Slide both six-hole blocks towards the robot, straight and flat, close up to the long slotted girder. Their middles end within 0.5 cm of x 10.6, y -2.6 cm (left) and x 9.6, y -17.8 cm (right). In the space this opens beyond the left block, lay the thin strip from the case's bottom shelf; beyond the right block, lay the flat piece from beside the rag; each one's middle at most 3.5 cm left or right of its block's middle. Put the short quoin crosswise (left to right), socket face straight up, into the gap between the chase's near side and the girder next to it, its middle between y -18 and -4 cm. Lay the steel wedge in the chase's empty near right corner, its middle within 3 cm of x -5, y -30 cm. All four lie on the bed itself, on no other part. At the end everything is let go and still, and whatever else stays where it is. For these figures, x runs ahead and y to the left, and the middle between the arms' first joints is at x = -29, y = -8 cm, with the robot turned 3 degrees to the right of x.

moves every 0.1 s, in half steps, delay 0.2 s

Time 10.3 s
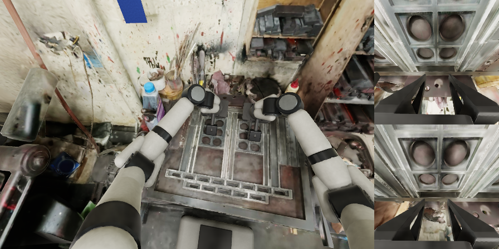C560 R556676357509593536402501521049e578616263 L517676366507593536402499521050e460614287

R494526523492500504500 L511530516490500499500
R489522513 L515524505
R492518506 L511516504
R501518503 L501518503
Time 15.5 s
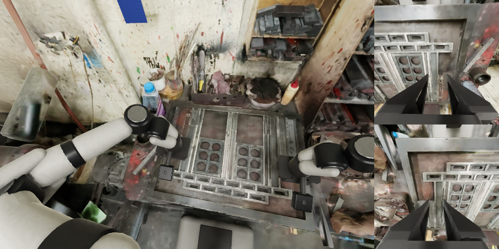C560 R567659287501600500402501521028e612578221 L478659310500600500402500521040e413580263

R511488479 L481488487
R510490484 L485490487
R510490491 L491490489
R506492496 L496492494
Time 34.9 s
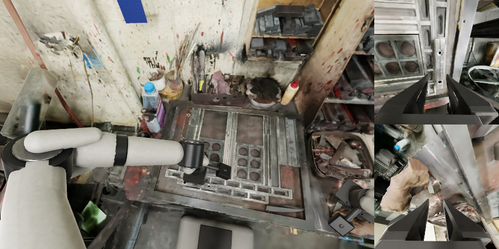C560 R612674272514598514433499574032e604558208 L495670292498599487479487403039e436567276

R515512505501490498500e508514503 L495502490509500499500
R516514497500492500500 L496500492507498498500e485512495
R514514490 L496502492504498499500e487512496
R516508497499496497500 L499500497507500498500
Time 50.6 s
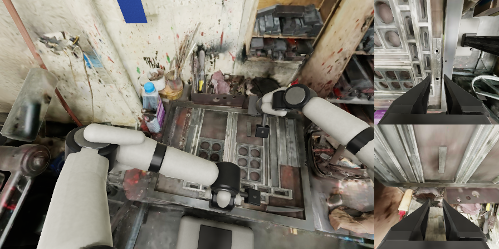C560 R561658356508588548402499518027e590585258 L513671277500600500480500402028e450578285

R537430517525498494500 L500496500e504486499
R535430522527498494500 L500496500e505484497
R532432524529498495500e524494472
R528438522525498496500e520500477
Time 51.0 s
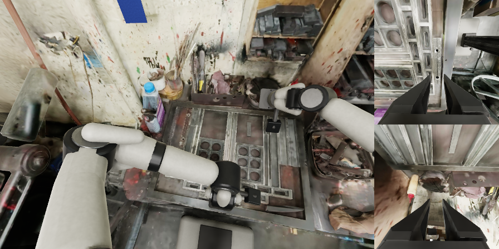C560 R567645360510578562401500517027e596581253 L513669277500600501480501402028e450577285

R525440534526500498500
R521448539527500496500
R513452538524498498500
R506466525515498499500
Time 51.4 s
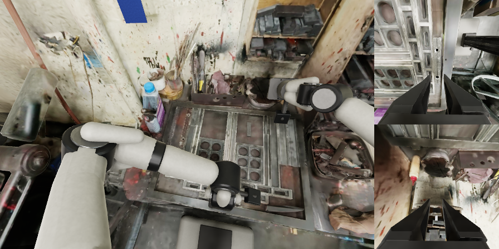C560 R572633366512565575401501516027e598580249 L513669277500600501480501402028e450576285

R504472525513500500500
R506474527513500498500
R503472528513500498500
R497478522511498499500
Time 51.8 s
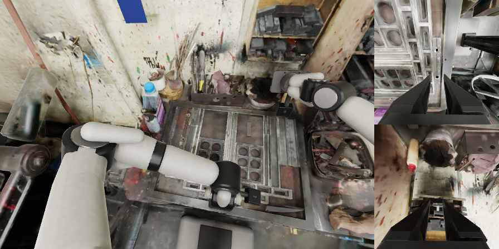C560 R575627370513557581401501515027e598580250 L513669277500600500480500402028e450576285

R498480518508498501500
R503482516508500501500
R502488511 Le504490499
R498488512 Le504490499
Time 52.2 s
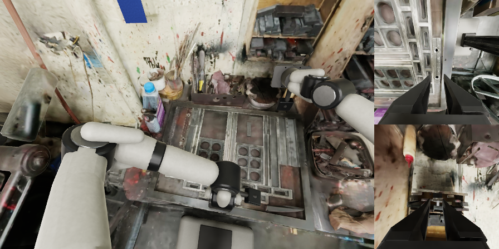C560 R575624373513553584401501515027e598580251 L513669277500600500480500402028e450575285

R499488515506500500500 L501498504
R499482516508500501500e499514504
R500486513506500500500
R499494504
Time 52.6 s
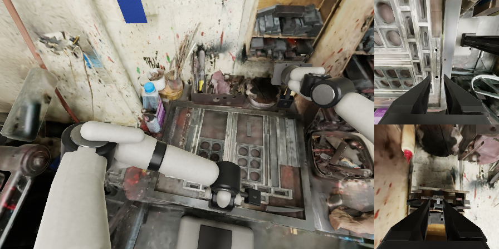C560 R575622376513550586401501515027e597581251 L513669277500600500479500402028e450575285

R496502501
hold
hold
hold
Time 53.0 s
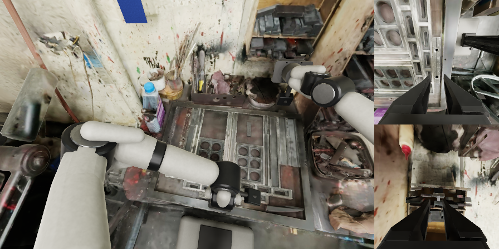C560 R575622376513549586401500515027e597582252 L513669277500600500480500402028e450574285

hold
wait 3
R500496506497500501500
R498498512495500503500
R497496514495500503500
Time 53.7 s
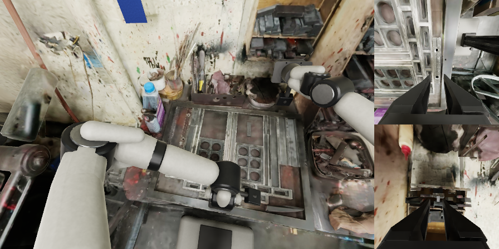C560 R575622376513549586401501515027e597582252 L513669277500600500480500402028e450574285

R494494513495498503500
R493490515495498503500
R494488517
R492492516495498503500
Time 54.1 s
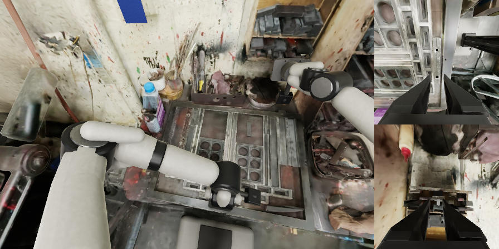C560 R575623379513553583401501515027e594582255 L513669277500600500480500402028e450574285

R493494515493498502500
R496490513
R495488515
R497492516500500500500
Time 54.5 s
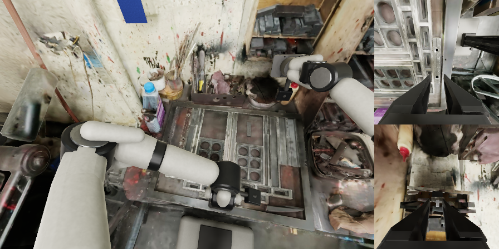C560 R575623381512557581401500515027e591582258 L513669277500600500480500402028e450574285

R499496516
R497492516499498502500
R497492516
R499492516
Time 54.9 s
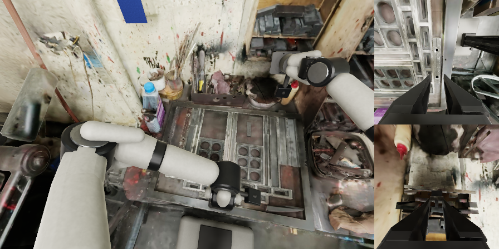C560 R575623384512558581401500515027e589582261 L513669277500600500480500402028e450574285

R499494516
R497494509
R497492503
R499492502
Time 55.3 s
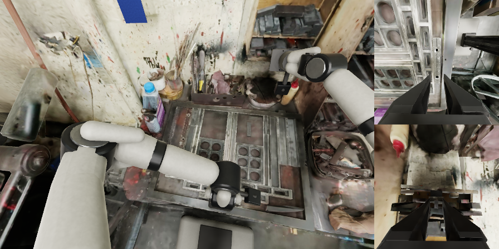C560 R575623387512558581401500515027e586582263 L513669277500600500480500402028e450574285

R499494502
R499492502
R499492502
R500494500
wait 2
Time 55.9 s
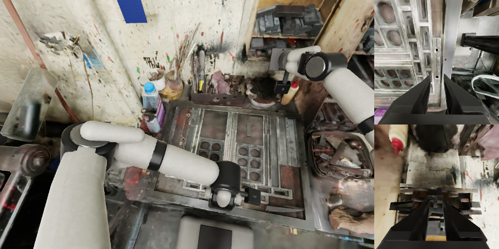C560 R575622387512558581401500514027e586582263 L513669277500600500480500402028e450574285

hold
R500500500498500499473
R500500500498500499473
R500500500500500500486
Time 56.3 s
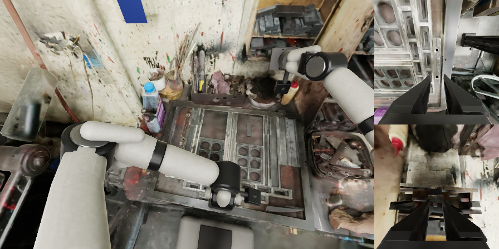C560 R575622387512558581401500514014e586582263 L513669277500600500480500402028e450574285

R497500501500500500493
R500500500500500500493
R500500500500500500493
R499500496 L491494503
R499500489 L482488509500502500500
R494500473 L459476520502504501500
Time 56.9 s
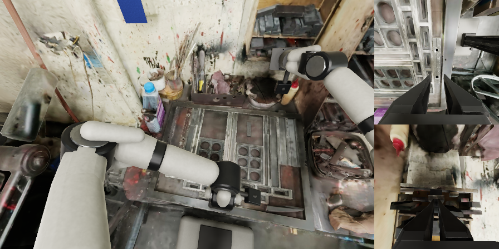C560 R574622387511558581401500514008e587581262 L513669277500600500480500402028e449572284

R505502460 L443466525502506501500
R509502467 L450472523
R511502461 L451474526502504501500
R504504451 L442476521500508500500
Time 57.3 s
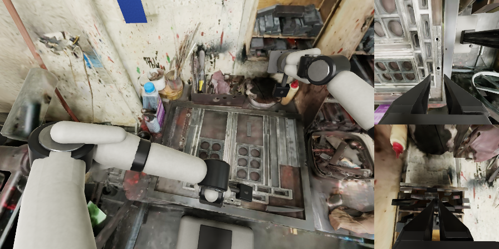C560 R572621381510558581401499513008e591580258 L505664282500600501478501403028e443564278

R501504441 L427472528502506501500
R511502461 L453478526
R510504459e528504467 L455482521502504501500
R501504448e530504460 L447484520500510500500
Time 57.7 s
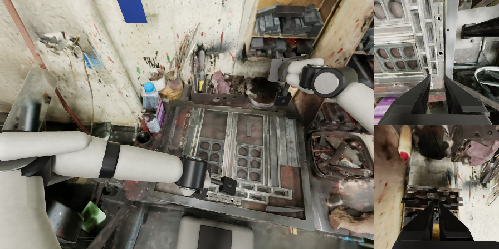C560 R570620373510558581401499512008e597579252 L495660285500600500474500404028e436555270

R494504437 L425482528501508503500
R508506458 L452484524
R494516460494504498493 L451486526504504499500
R474524451492504499493 L441488524503508499500
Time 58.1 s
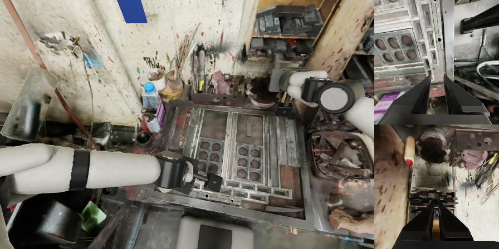C560 R569621362510558581401500512008e602579244 L484657289500600499468499405028e429549259

R465526454493502502493 L439488524
R467528472493504502493 L464490519504500501500e474504470
R463538479489506501493 L480494508e479510482
R446544478487502502493e491532520 L482496504500502500500
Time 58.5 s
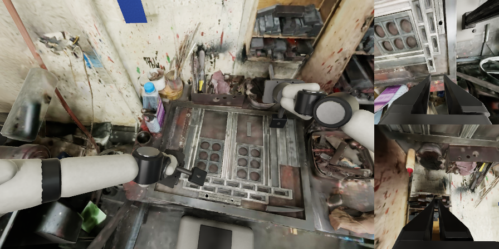C560 R563624355511561579401500514008e603578242 L476656293500600500465500406028e425547252

R429546480486498504493e487540527 L491498501
R434546482486500504493
R438546483487502502493
R460530488491502501493
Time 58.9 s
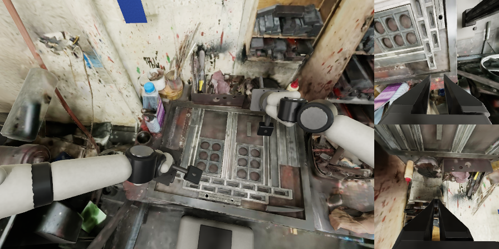C560 R552633351511568572401500516008e601583246 L474655293500600500463500407028e423548249

R461532491491502501493
R455542489487504502493
R441550487484504503493
R453534488491500503493e481536519 Le492508499
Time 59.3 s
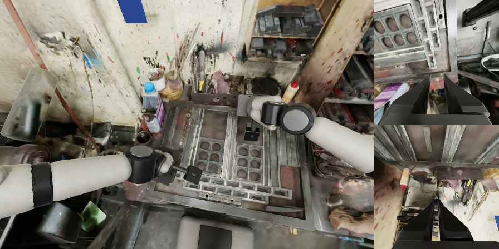C560 R544639349513573567402501518008e598588250 L473655294500600500463500407028e423548249

R460534495493500502493e479538518 Le490508499
R461546497489504501493
R446554497487502500493
R456534494493500502493
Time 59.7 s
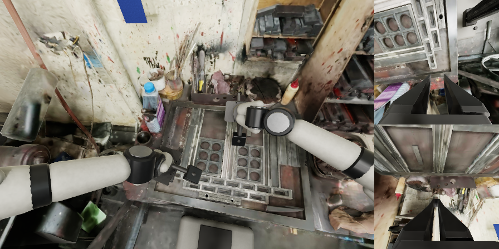C560 R535647348512578562402500519008e593594255 L473655294500600500463500407028e422548249

R460538495493500502493
R460550499489504501493
R451554500489504501493
R456538494491500501493
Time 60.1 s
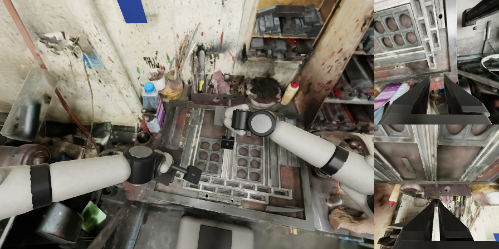C560 R527655348512582557402500520008e587599259 L473655294500600500463500407028e422549249

R469528498
R478528501496502499493e476528509
R481530500494502500493e477530507
R476526496493500502493
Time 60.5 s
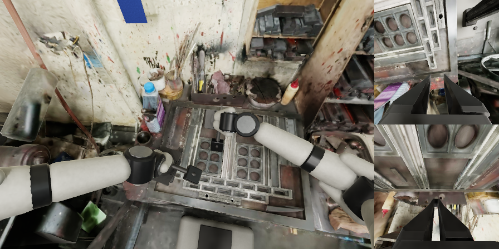C560 R520662348511584553402500520008e581604263 L473655294500600500463500407028e422549249

R483518501
R489510502498502499493
R494508500
R494510500
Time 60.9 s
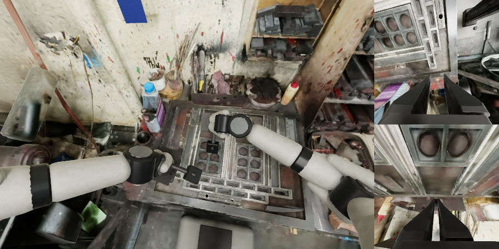C560 R516666348510586550402499520008e578608264 L473655294500600500463500407028e422549249

R494512500
R490512499496500499493
R490512499
R494508498
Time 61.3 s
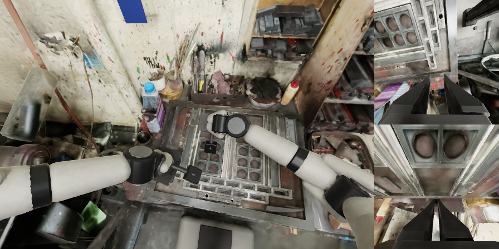C560 R515668348510586550402500521008e577608264 L473655294500600500463500407028e422549249

R497504497
R501504498
R501504498
R501504498
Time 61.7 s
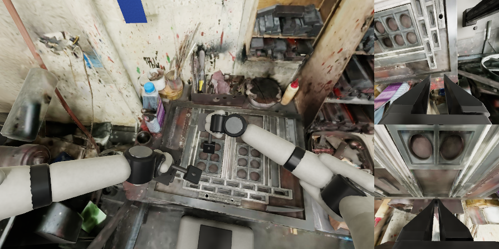C560 R514668348510587549402500521008e575609265 L473655294500600500463500407028e422549249

hold
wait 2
R501508498
R501514498
R499528496
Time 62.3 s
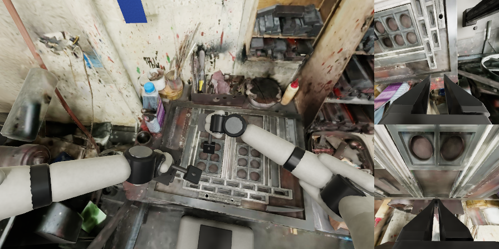C560 R514669348510587549402500521008e575609265 L473655294500600500463500407028e422549249

R496538492
R493540489
R495532490
R496532486
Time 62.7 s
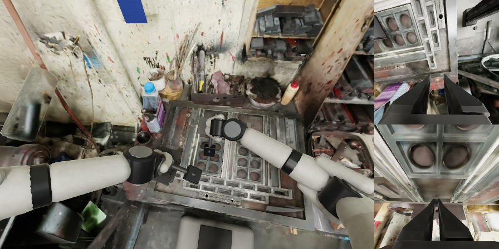C560 R514674347511586549402501521008e575611264 L473655294500600500463500407028e422549249

R499532485
R498530487
R500530487
R500530487
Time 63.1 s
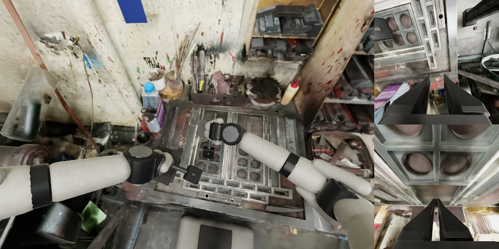C560 R513677346511586550402501521008e574613264 L473655294500600500463500407028e422549249

R499524489
R501524490
R499524489
R499522489
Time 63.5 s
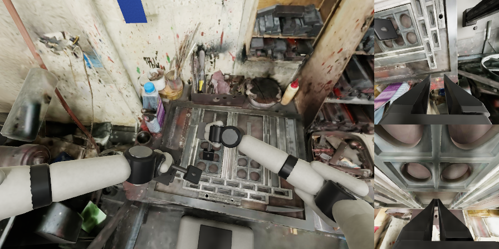C560 R513679345511586549402501521008e574614263 L473655294500600500463500407028e422549249

R501516492
R500512494
R500512494
R502512494
